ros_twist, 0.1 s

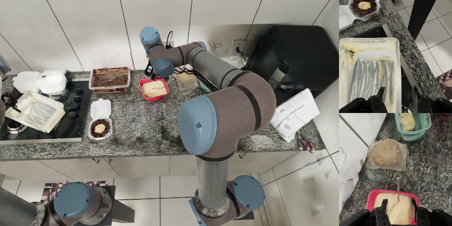R 593 -18 177, 21 -16 -96, -92 -36 -14, 44. L 377 692 169, -11 -23 -97, -91 42 0, 51. Camera -102 -18 932, 52 -2 -85, -4 -100 0

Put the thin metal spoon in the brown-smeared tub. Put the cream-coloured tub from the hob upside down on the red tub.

right_twist: {linear: {x: -0.004, y: -0.030, z: -0.079}, angular: {x: -0.52, y: -0.66, z: 0.24}}
right_gripper: {position: 0.034}
left_twist: {linear: {x: -0.006, y: -0.022, z: -0.088}, angular: {x: -0.01, y: 0.02, z: -0.01}}
left_gripper: {position: 0.045}
